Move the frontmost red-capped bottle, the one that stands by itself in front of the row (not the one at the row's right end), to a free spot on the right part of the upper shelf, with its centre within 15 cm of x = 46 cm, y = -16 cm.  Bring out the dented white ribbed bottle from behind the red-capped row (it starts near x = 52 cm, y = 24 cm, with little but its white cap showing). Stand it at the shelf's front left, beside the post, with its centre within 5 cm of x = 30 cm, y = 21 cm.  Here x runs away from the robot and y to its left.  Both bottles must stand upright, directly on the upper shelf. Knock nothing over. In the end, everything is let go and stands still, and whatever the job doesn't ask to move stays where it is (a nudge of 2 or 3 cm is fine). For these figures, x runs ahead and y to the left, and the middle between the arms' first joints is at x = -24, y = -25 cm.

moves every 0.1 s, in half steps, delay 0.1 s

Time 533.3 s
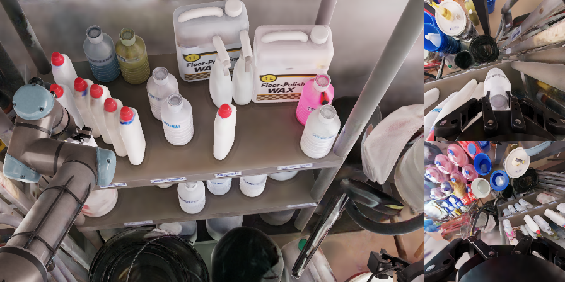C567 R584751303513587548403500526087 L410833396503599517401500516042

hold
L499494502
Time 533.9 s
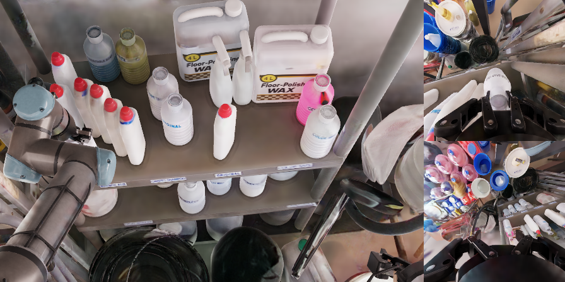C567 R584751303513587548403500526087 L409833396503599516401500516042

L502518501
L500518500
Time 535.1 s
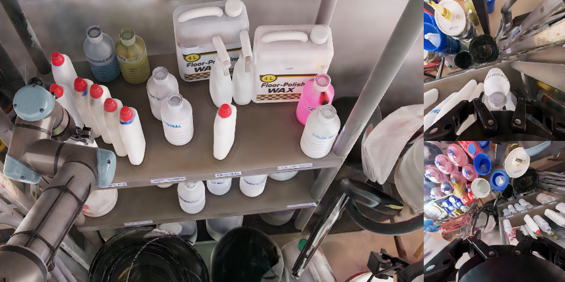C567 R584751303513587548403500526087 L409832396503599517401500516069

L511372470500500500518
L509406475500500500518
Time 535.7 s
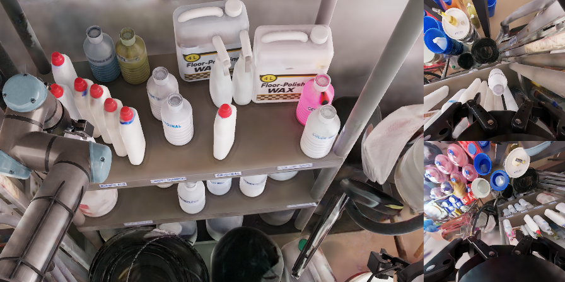C567 R584751303513587548403500526087 L411815392503599517401500517087

L501494498
L502498501
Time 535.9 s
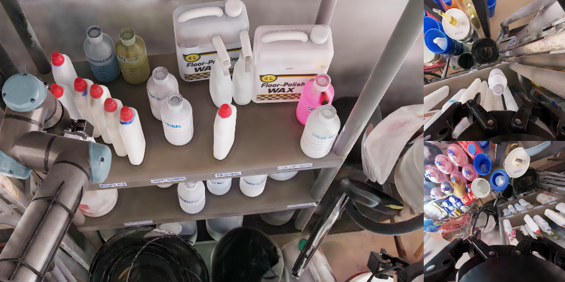C567 R584751303513587548403500526087 L411815392503599517401500517087

hold
hold
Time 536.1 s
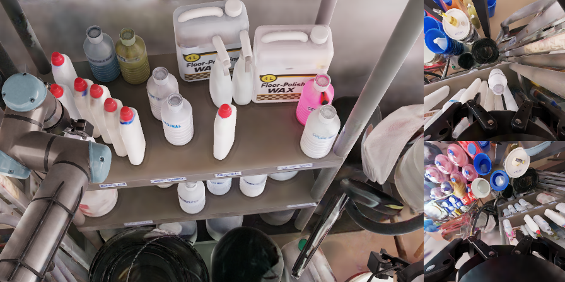C567 R584751303513587548403500526087 L411814392503599517401500516087

hold
hold
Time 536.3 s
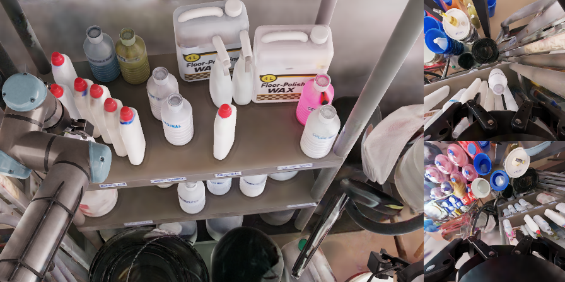C567 R584751303513587548403500526087 L411814392503599517401500516087

hold
hold
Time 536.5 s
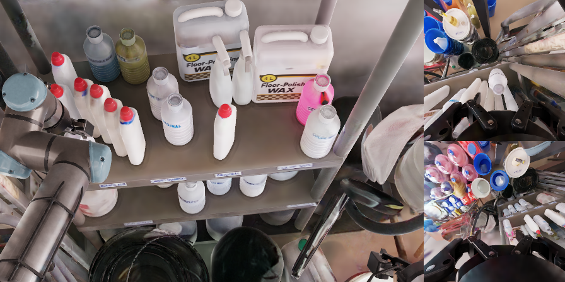C567 R584751303513587548403500526087 L411814392503599517401500516087

hold
hold
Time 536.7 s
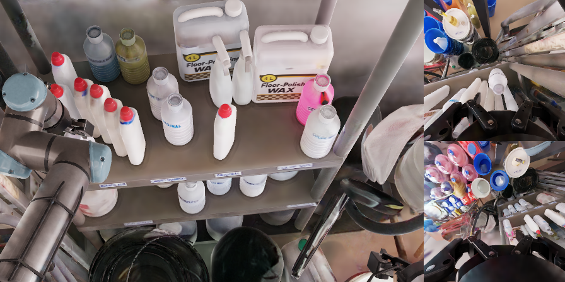C567 R584751303513587548403500526087 L411814392503599517401500516087

hold
hold
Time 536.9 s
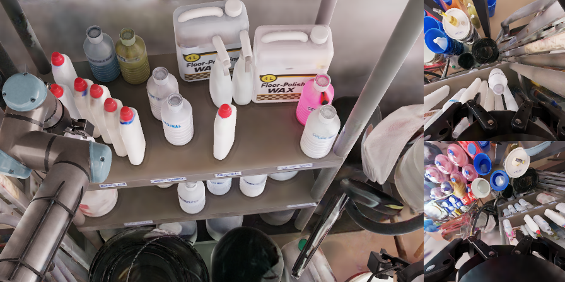C567 R584751303513587548403500526087 L411815392503599517401500516087

hold
hold
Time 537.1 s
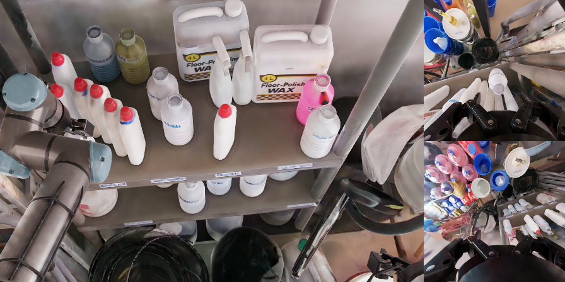C567 R584751303513587548403500526087 L411815392503599517401500516087

hold
hold
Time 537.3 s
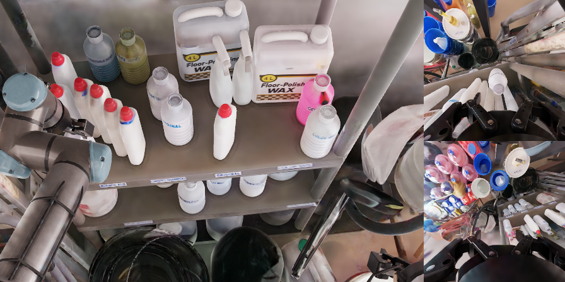C567 R584751303513587548403500526087 L411815392503599517401500516087

done
